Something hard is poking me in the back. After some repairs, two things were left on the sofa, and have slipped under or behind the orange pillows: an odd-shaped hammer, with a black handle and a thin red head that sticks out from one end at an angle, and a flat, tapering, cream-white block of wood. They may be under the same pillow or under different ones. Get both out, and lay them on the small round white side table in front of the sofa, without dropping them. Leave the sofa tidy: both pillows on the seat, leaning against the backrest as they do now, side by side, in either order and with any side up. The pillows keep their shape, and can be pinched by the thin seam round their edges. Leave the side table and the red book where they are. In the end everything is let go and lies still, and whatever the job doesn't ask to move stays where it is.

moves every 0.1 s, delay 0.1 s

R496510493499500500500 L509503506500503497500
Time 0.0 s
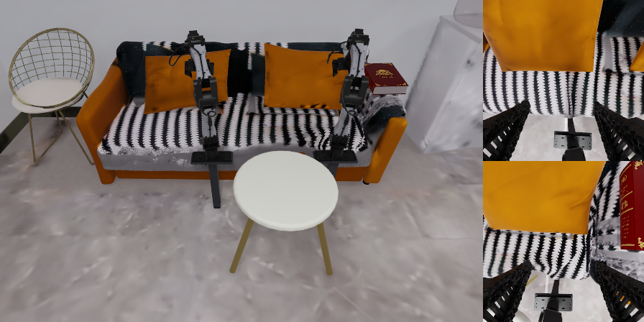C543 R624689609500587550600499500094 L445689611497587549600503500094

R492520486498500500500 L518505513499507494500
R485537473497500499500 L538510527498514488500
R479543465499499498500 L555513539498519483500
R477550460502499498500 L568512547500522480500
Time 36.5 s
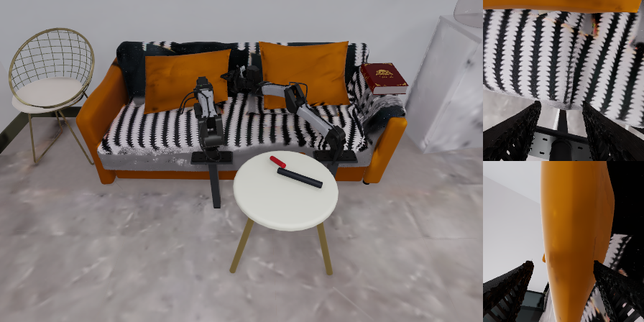C543 R469726666406507533520591538089 L449732583491588547598500519062

R497510498494502497500
R497509498495502498500
R497508498496502498500
R497507497496501498500
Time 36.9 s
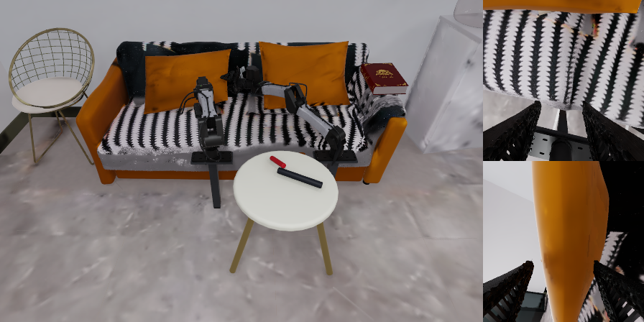C543 R469727666406509534522591535089 L449732583491587548598500519062

R497505498497501498500
R499503499
hold
hold
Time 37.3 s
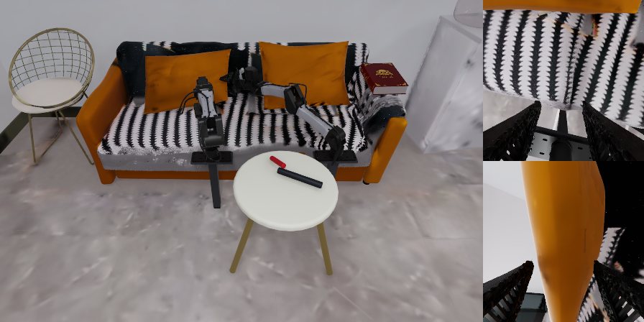C543 R468729666407512534524592532089 L449732583491587548598500519062

R501498501
R500498500
R500498500
R500498500
R500498500
hold
R500498500
hold
R500498500501500501460
R501498501501500501460
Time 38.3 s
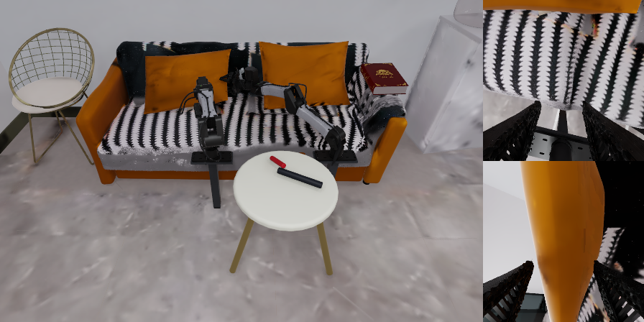C543 R468729666407512534524592531080 L449732583491587548598500519062

R500498500501500501460
R501504500499500499460
R501508501498500497460
R501511500497500496462
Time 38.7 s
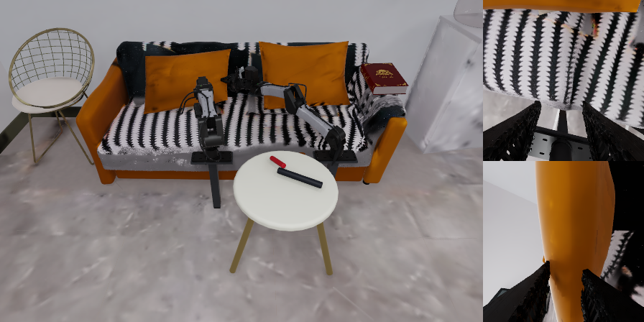C543 R467726665406508534520592534039 L449732583491587548598500519062

R501510501497500496463
R502511501498500496465
R501508501499500497476
R501508501499500498477
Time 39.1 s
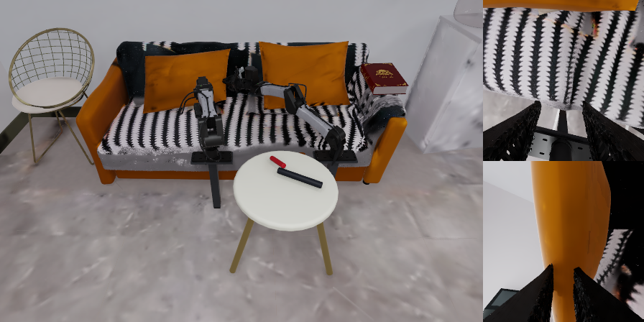C543 R467726665406509534521592533024 L449732583491587548598500519062

R501507501499500498477
R501507501
R501507501
R501507501
R501507501
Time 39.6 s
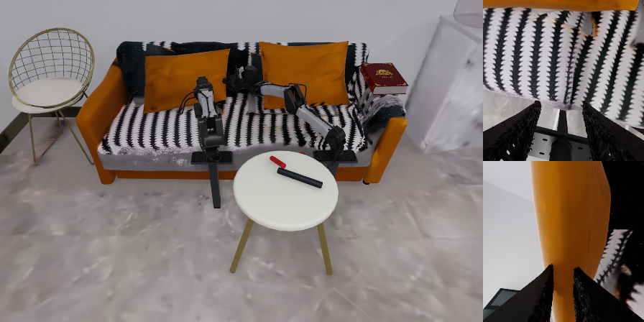C543 R467726665406509534521592534024 L449732583491587548598500519062

R503498497498500499490
R505489494497499500490
R509476488496498501490
R511461483494497502490
R513446480493496503490
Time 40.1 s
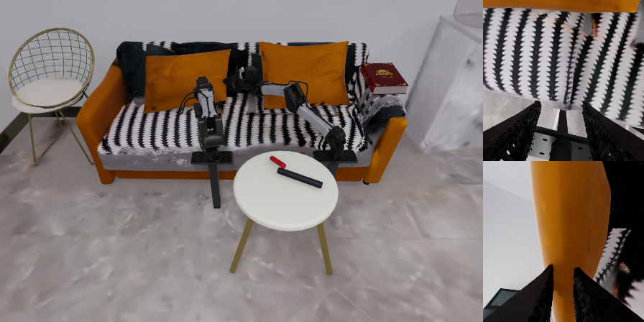C543 R468726664406510534522592533024 L449732583491587548598500519062

R514434478493496505490
R517417477495496507490
R520402475496497509490
R524387475498498511490
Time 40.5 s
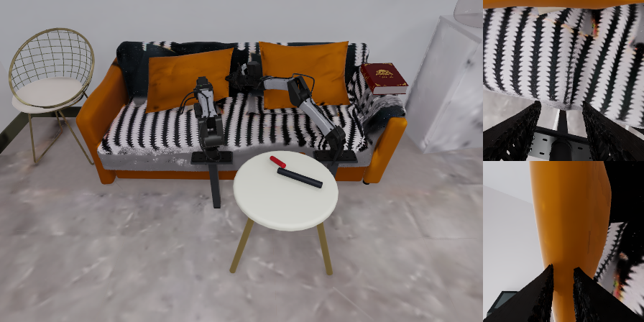C543 R472720660407517533526593526024 L449732583491587548598500519062

R527373475501500513490
R533360473504500516490
R538349471506500518490
R547340467506500521490
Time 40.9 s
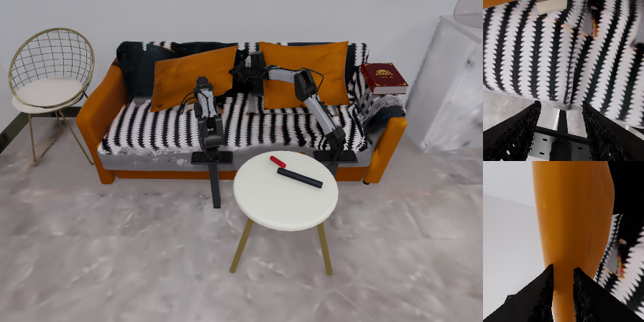C543 R479708655409527533532594514024 L449732583491587548598500519062

R553331462507499525490
R558323456508497528490
R561314451509496531490
R564310448512494534490
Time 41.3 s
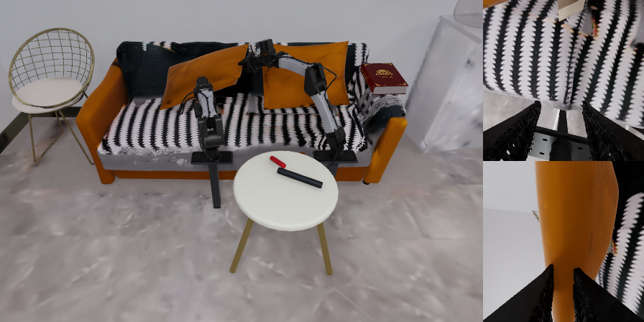C543 R494694649413537533537593495024 L449732583491587548598500519062

R566305446516492536490
R571305447520491538490
R580304450522492538490
R594307459524496538490
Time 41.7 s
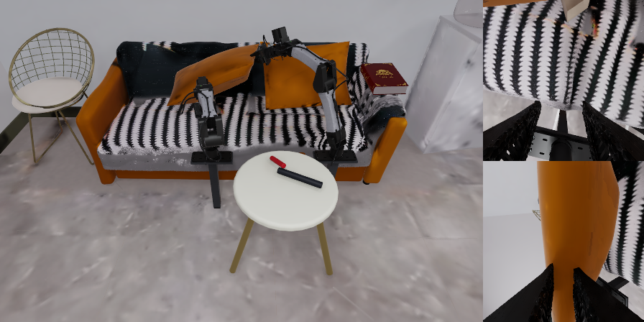C543 R509680641411539525534592479024 L449732583491587548598500519062

R604312465527499536490
R605327469532499534490
R594345461534493530490
R574364448533486525490
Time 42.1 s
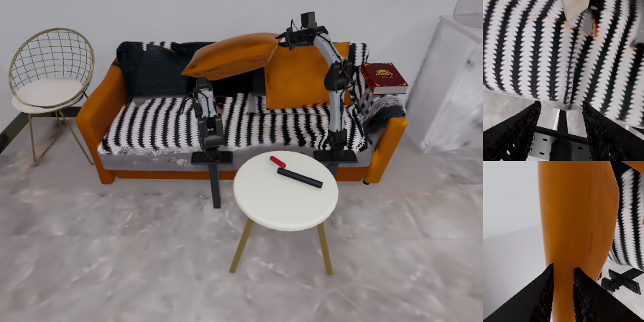C543 R543659647412529538518593469024 L449732583491587548598500519062

R557378439533480521490
R534388432534477518490
R518396429534476515490
R502404430535477512490
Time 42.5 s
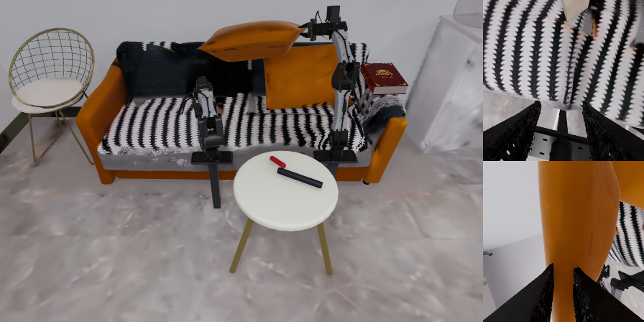C543 R566649650412520543505594466024 L449732583491587548598500519062

R495406431537479510490
R491410434537481508490
R493412438537483507490
R494414441537485507490
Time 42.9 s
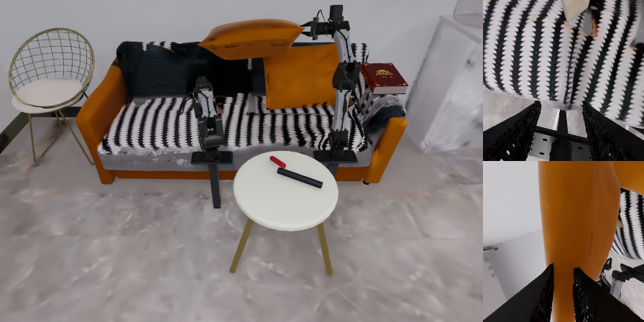C543 R567645647409516538503594466024 L449732583491587548598500519062

R494421445536485507490
R494432451533486506490
R495438457532488505490
R496446465530491504490
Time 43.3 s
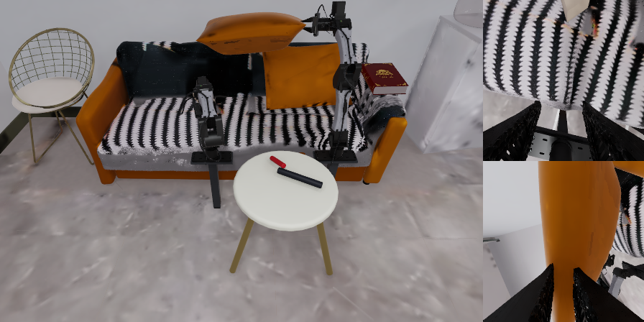C543 R566637640406511534501596473024 L449732583491587548598500519062

R497457476527493503490
R498469490523496502490
R499480503518500501490
R500490513514503501490
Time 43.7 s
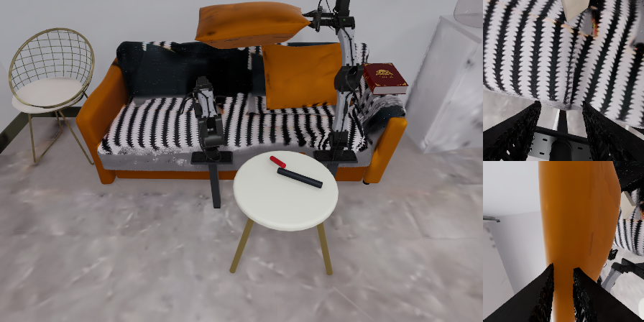C543 R564626629403503524500599488024 L449732583491587548598500519062

R501495518510506501490
R502499520507506500490
R502501518504506500490
R501502515502505500490
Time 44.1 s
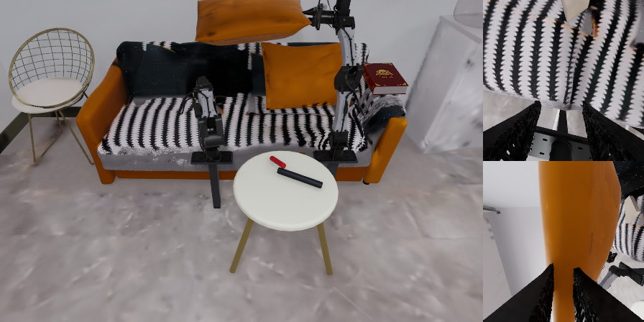C543 R564623629403501524500600497024 L449732583491587548598500519062

R500503513502504500490
R500504512501503500490
R501505510
R500506507
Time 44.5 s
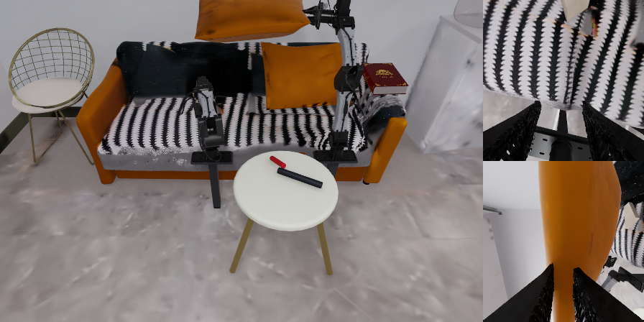C543 R565622631404500527500600500024 L449732583491587548598500519062

R500505504
R500503501
hold
R500500498
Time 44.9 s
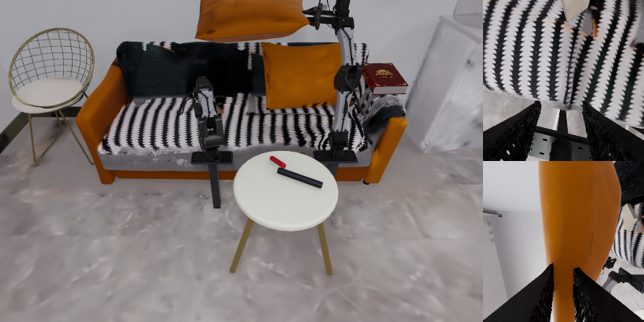C543 R565624633404500528500600498024 L449732583491587548598500519062

R499499497
R499499497
R500499497
R500499497
R500498497
R500497496
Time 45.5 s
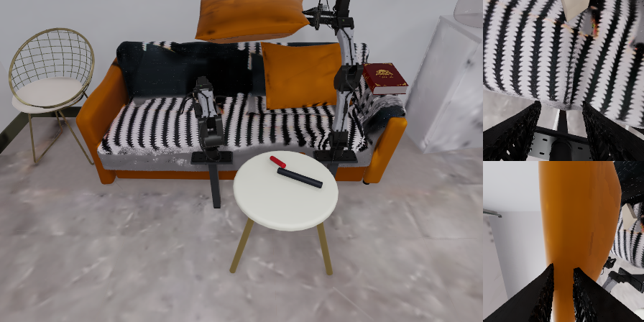C543 R565625633404501528500600498024 L449732583491587548598500519062

R500497496
R500497497
R500497497 L498500512496499499500
R500497497 L496500524493498498500
R500497497 L492499544489497497511
R500497497 L489493559490495498511
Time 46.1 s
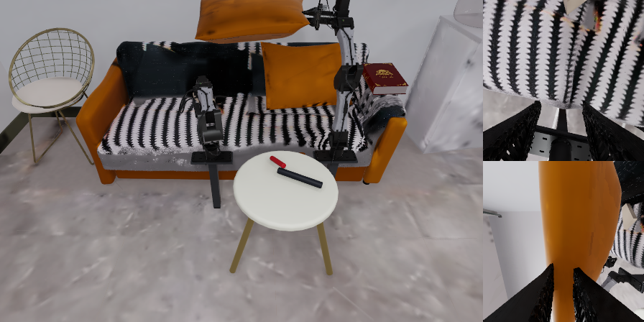C543 R565625633404501528500600498024 L449734585492591540598500520065

R500497497 L486491572492493500514
R500497497 L484493577493492501509
R500497497 L482496582495490503514
R501497498 L481498585496489504510
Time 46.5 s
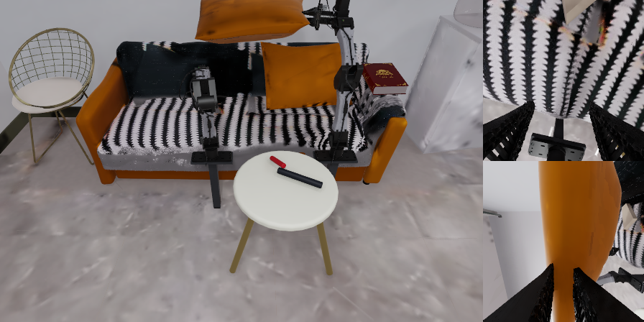C543 R565625633404501528500600498024 L447735607494597524597500524083

R500497498 L481499587498488504509
R500497497 L481500586500487505500
R500498498 L482498583503487505500
L483497579504487505500
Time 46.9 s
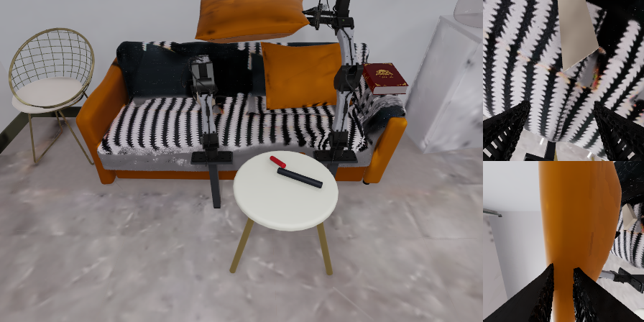C543 R565624633404500528500600498024 L443735638490597523594502533093

L484496573505487505500
L485497567505487505500
L488499549503489504500
L491502535501491504500
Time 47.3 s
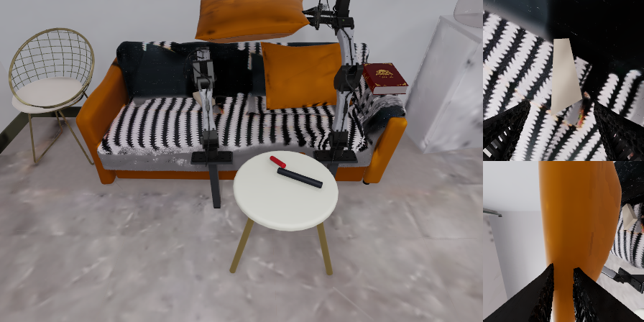C543 R565624633404500528500600498024 L440732666484593534590500543093

L494506513498493503500
L496508501496495502500
L497510494494497502500
L497510494494497502500
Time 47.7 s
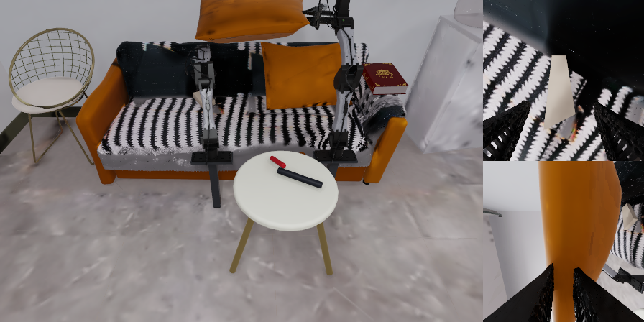C543 R565624633404500528500600498024 L439731674481591537588499547093

L497509496495498502500
L497510496495498502500
L498510497496498502500
L499506497497499501500
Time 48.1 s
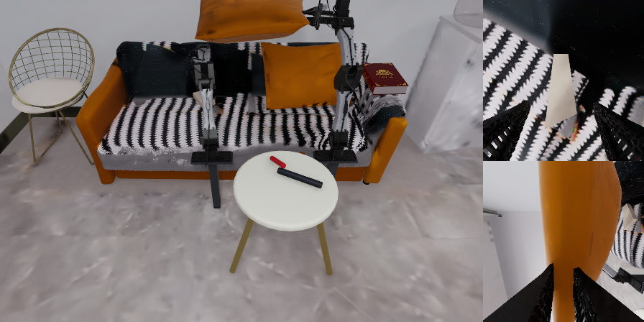C543 R565624633404500528500600498024 L438732673480592534588501548093

hold
hold
hold
hold
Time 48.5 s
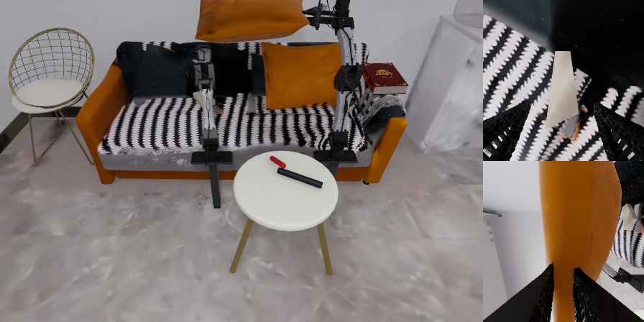C543 R565624633404500528500600498024 L438733672479592532587503549093

hold
L499511502498500499500
L498521504497499499500
L495540507494499498500
L493553509491498498500
L491557511492498498500
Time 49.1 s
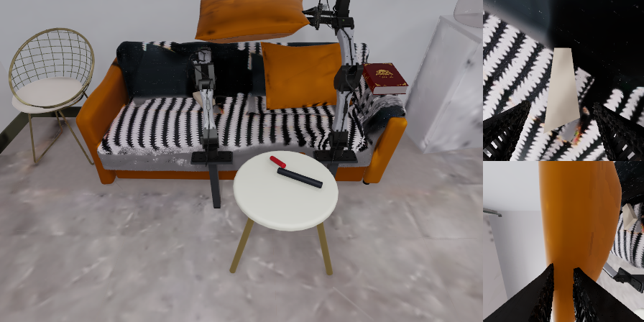C543 R565624633404500528500600498024 L438741674479594528587505549093

L492555510493498498500
L492544506496499498500
L490533508
L489522509
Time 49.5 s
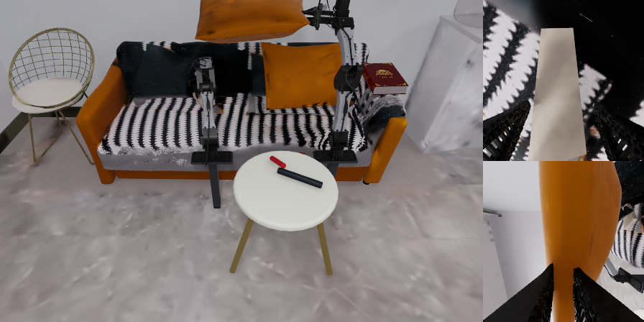C543 R565624633404500528500600498024 L438759675480596518587509548093

L490520508503499499500
L492522505
L494523502
L495521501
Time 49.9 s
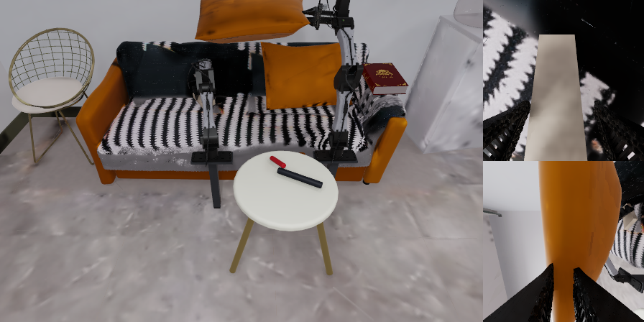C543 R565624633404500528500600498024 L436762678480596521586508550093

L494518500
L494515499
L495513498
L495512498
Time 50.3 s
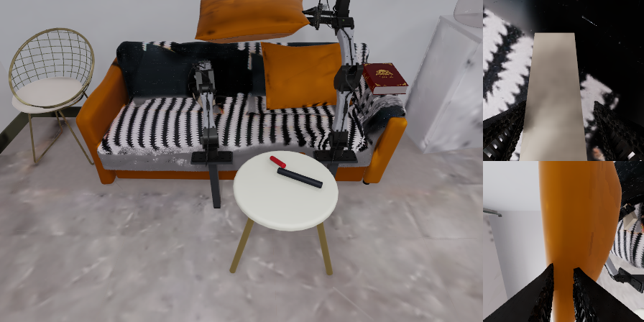C543 R565624633404500528500600498024 L436764679480596521586508550093

L496511498
L495511498499500499460
L495511498499500499460
L497510498499500498460
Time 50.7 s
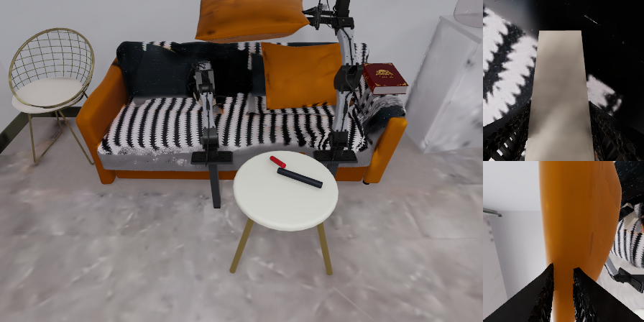C543 R565624633404500528500600498024 L435765679479596521586508550073

L498510498499501498460
L498510498499501498460
L498509498499501498460
L499498497
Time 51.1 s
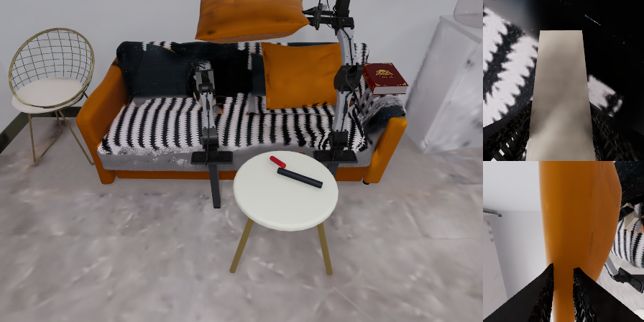C543 R565624633404500528500600498024 L435765679479596521586508550072

L500487496
L502472489
L504457482
L507449467
L510440453
L512432442
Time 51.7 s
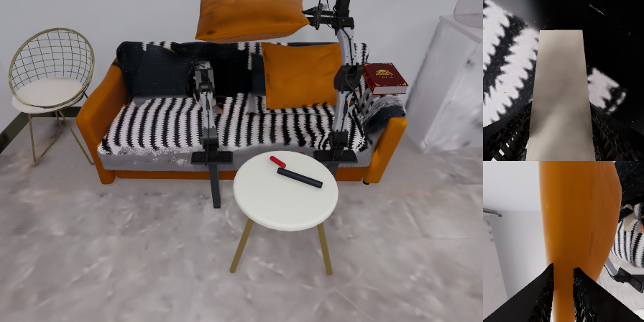C543 R565624633404500528500600498024 L436763673480597517586509549072

L513428445506500500490
L513427449509500501490
L513428453512500501490
L511438464511500501490
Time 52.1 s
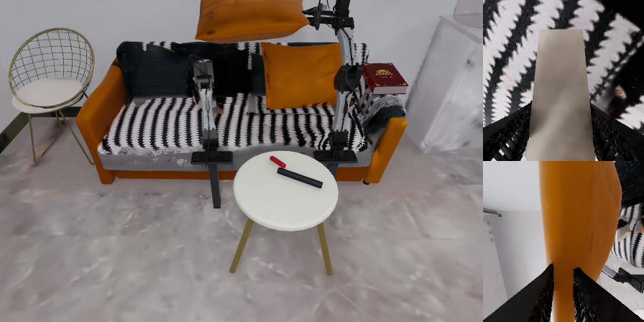C543 R565624633404500528500600498024 L438752650481598511587511549072

L509447472510500501490
L507460487509500501490
L506470493506500501490
L504473498506499501490
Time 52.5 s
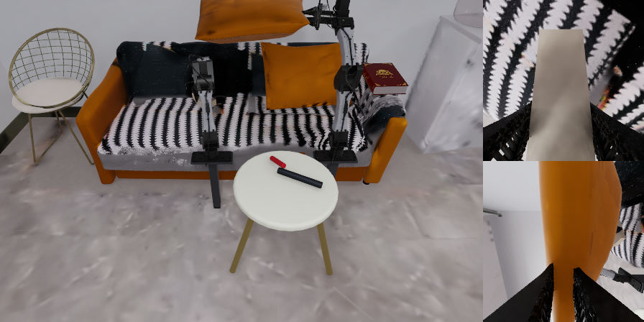C543 R565624633404500528500600498024 L439743641481597515587510549072

L503473500507499501490
L504473500507499501490
L503473500506499501490
L503474501506500501490
